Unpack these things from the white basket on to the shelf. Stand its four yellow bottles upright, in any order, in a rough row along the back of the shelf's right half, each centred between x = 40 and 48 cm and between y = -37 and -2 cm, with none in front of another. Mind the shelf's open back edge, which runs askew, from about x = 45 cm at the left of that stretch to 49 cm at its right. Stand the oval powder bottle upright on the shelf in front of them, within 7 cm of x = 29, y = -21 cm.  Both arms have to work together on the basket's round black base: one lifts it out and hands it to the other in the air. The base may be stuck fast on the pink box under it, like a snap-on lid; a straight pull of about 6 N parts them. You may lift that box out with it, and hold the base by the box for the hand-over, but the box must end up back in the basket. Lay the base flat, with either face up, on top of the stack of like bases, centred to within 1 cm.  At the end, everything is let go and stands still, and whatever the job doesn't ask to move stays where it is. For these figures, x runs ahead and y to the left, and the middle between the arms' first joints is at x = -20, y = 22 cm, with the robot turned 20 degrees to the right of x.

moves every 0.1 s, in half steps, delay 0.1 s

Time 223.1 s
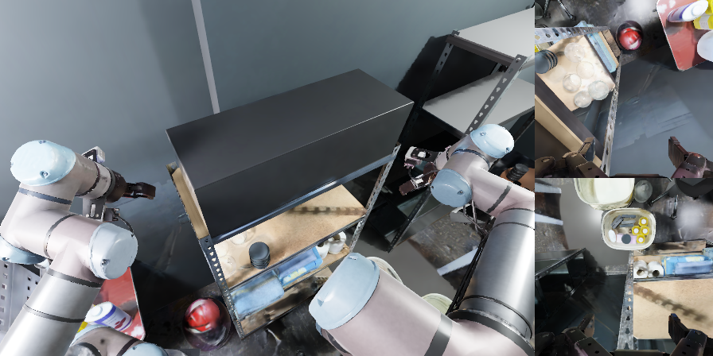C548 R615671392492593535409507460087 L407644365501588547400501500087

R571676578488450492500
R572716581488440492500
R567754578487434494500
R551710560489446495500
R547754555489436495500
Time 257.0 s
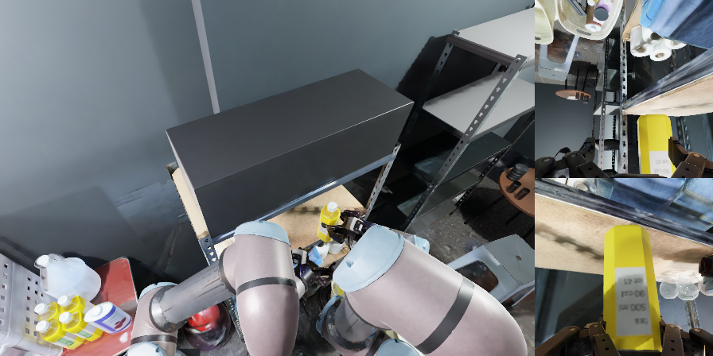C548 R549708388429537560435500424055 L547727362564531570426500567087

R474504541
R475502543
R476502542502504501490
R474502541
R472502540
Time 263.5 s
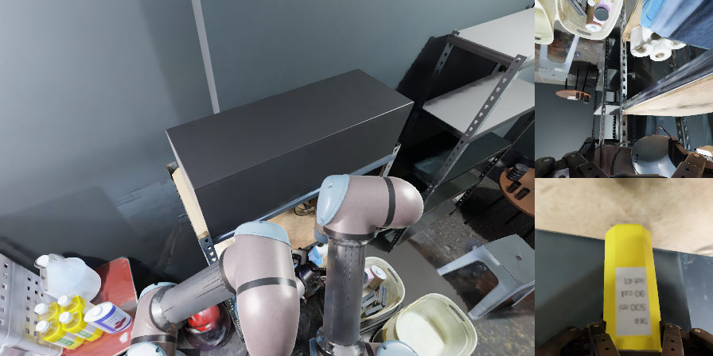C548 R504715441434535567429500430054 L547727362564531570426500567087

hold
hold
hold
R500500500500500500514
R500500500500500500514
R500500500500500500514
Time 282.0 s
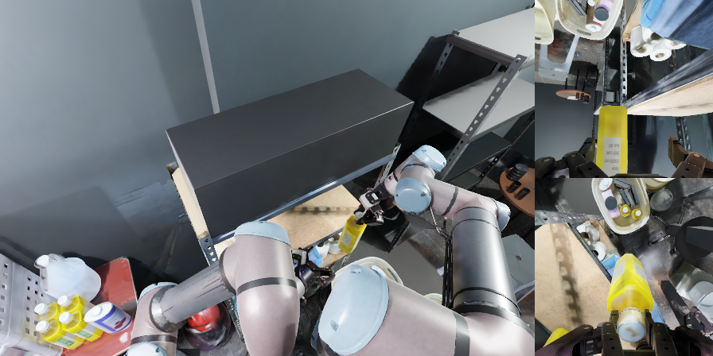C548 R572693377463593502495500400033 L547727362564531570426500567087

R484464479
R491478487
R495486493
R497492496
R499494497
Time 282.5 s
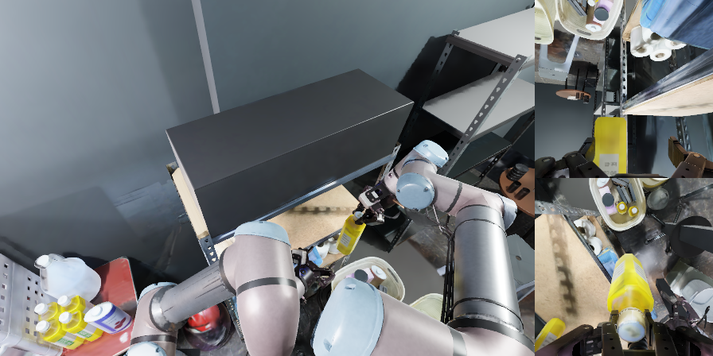C548 R569687373462592500497499400033 L547727362564531570426500567087

R500496500
hold
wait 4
R488502501 L507498508
R476502500 L515498516
R464502501 L524498525
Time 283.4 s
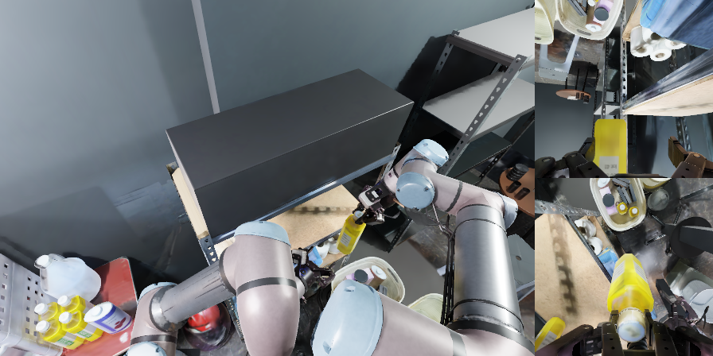C548 R569687373462593500498500400033 L547727362564531570426500567087

R456502499 L527498531
R452502499 L530498534
R452502499 L530498534
R456502499 L532500535
R463502498 L532500535
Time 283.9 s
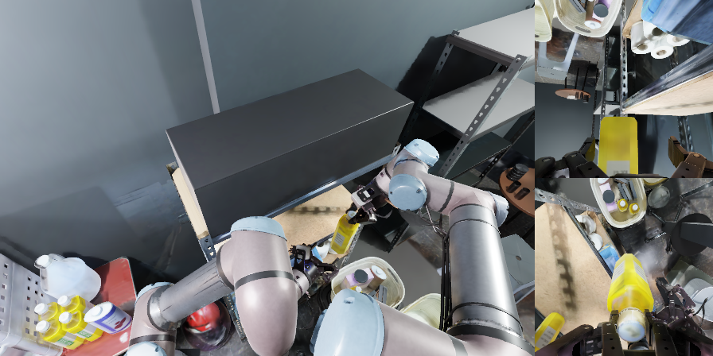C548 R563687373463593501498500400033 L551727366564531570426500567087

R470502499 L533500538
R472502498 L533502538
R474502499 L533502538
R477502498 L531502537
R483502499 L529502532500500500493
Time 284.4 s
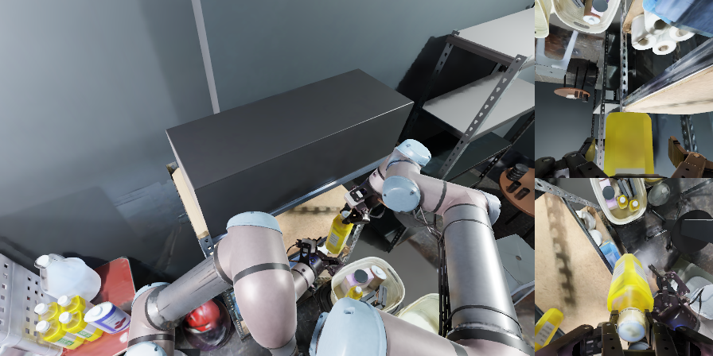C548 R559687373463593501498500400033 L556726371564531570426500567087

R487502498 L525502527500500500493
R492502498 L517502519500500500460
R496502500 L511504514500500500460
L507504508500500500460
L503504504500500500460
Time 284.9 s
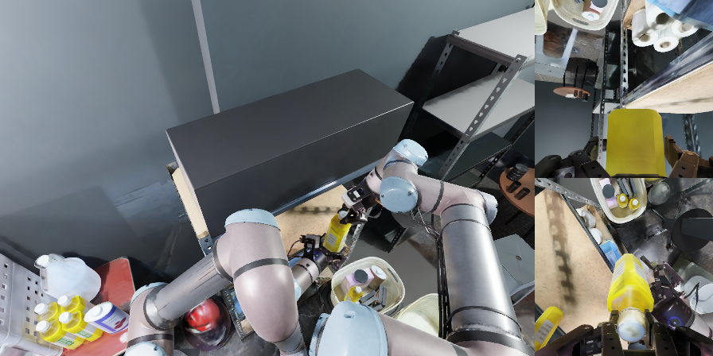C548 R557686373463593501498500400033 L560726375564531570426500568074

L501504503500500500460
L502504501499500502460
L500504500499500502460
L500502500499500502460
R498500499500500500540
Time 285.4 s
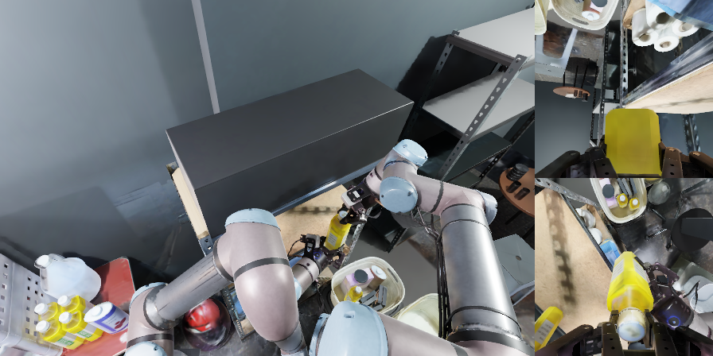C548 R557687373462593500498500400033 L560727375564531570426500567055

R498500499500500500540
R498500499500500500540
R500498500500500500540
R501506498504508511540 L500496500
R502512501505518522529 L500496500
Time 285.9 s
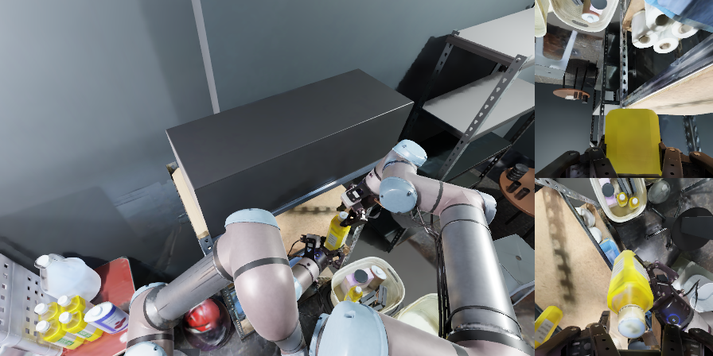C548 R556687373462592500498499400060 L560727375564532570426500568055

R502520501508524535514 L500496500
R501524503509530542510 L500496500
R501528503511532547500 L500496500
R499528502511534547500
R499530502512534550500
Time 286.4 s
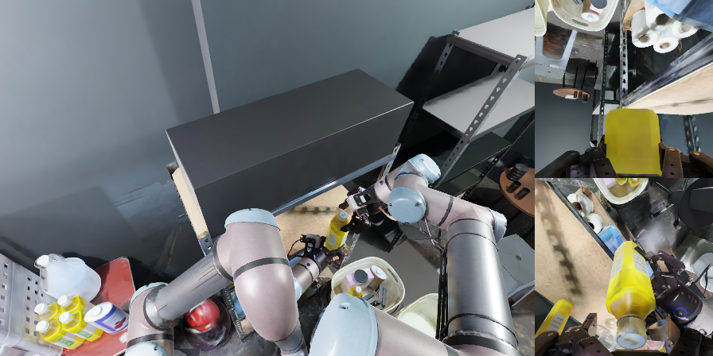C548 R556690374447584509485502401082 L560727375564532570426500567055

R498532504513536548500
R498534504513536548500
R500536504513536546500
R500528504510528536500
R500528504510526531500
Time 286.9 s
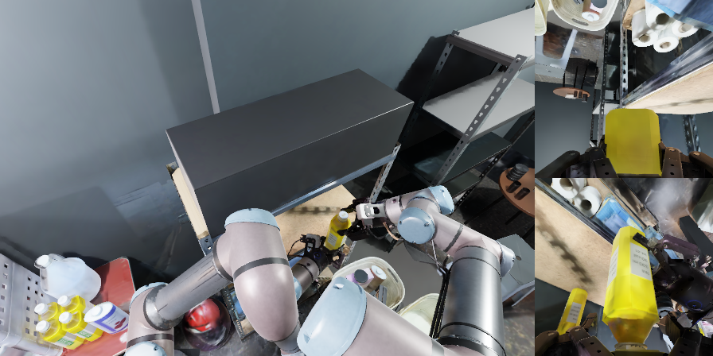C548 R556694374431568525467502405082 L560727375564531570426500567055

R500528504509524527500
R498530504510524525500
R501526503510520520500
R501524503509518518500
R501524503508518515500
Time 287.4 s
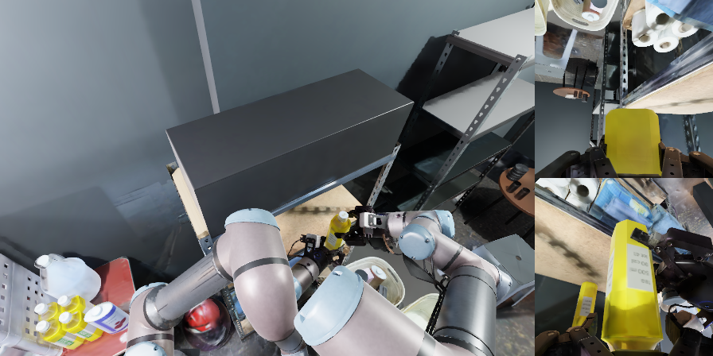C548 R555698375426556537456501410082 L560727375564531570426500567055

R501522503507516512500
R501522503507516512500
R499520502507514512500
R499520502506514512500
R500516500505510509500
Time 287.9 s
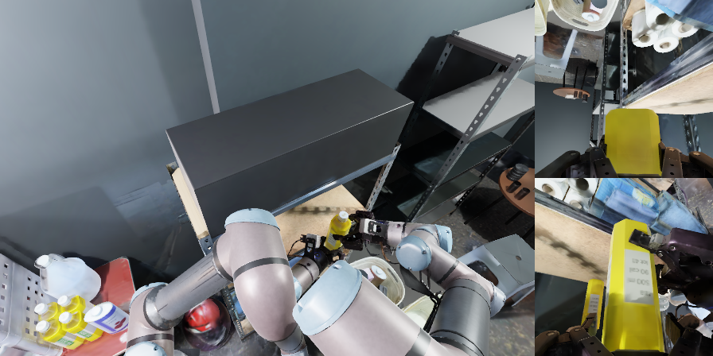C548 R555702375425549545448501414082 L560727375564531570426500567055

R502514501505510507500
R502512501504508506500
R502512501504508506500
R502512501504508506500
R502512501504508506500
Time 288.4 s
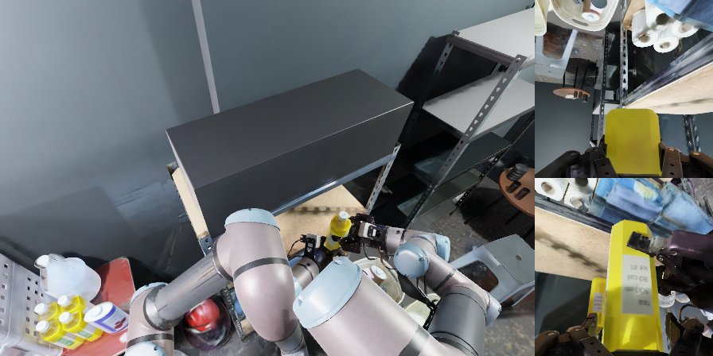C548 R555704375426545550444501417082 L560727375564531570426500567054

R502512501504508506500
R501510503504506506500
R499510502502506505500
R500510500502506505500
R500510500503506504500
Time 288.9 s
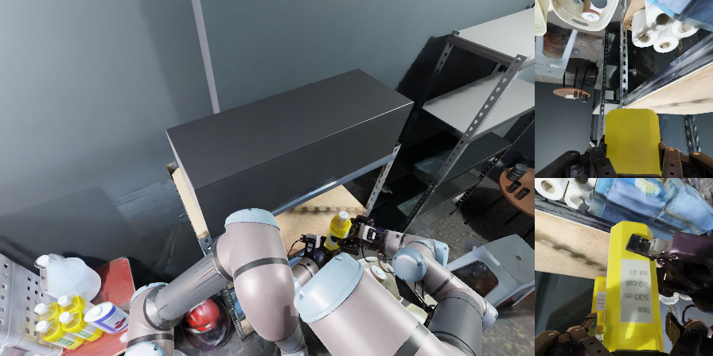C548 R555705375426541554441500419082 L560727375564531570426500567054

R502510501503506504500
R502510501503506504500
R502510501503506504500
R502510501502506505500
R502508501502504505500
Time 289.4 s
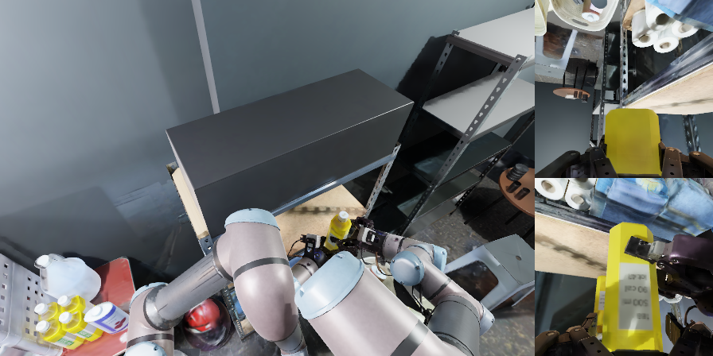C548 R555706375427539556439500421082 L560727375564532570426500567054

R500506500
R500504500
R500502500500502500460
R500502500500500500460
R500502500500500500460
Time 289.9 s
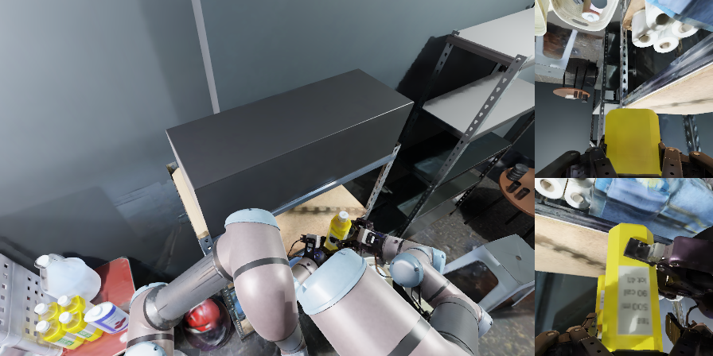C548 R555707376427537558438500422082 L560727375564531570426500567054

hold
R500500500500500500460
R500502500500500500460
R500502500500500500460
R500502500500500500460
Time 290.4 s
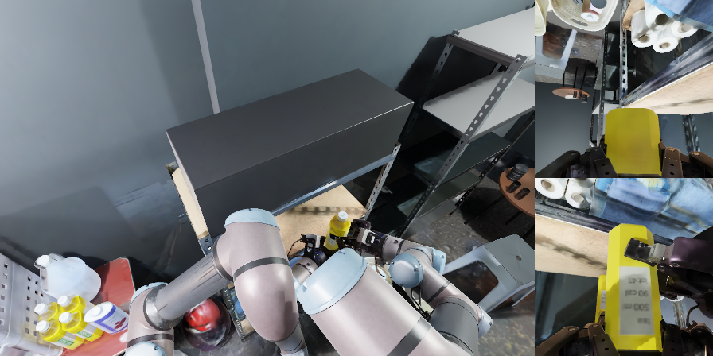C548 R555707376427537558438500422056 L560727376564532570426500567054

R500502500500500500460
hold
hold
L500498500501502498533
L500498500501502498533
L500498500501500498533
